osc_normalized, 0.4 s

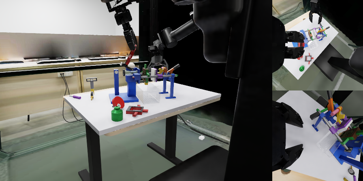R 474 -103 67, -34 29 -90, 85 49 -16, 76. L 308 204 294, -6 -37 -93, -69 69 -23, 18. Camera -407 690 313, 79 -55 -26, -57 -82 0

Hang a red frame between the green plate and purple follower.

[0.000, 0.000, 0.000, 0.000, 0.000, 0.000, -0.84, 0.074, -0.268, 0.079, -0.128, 0.220, 0.164, 1.00]
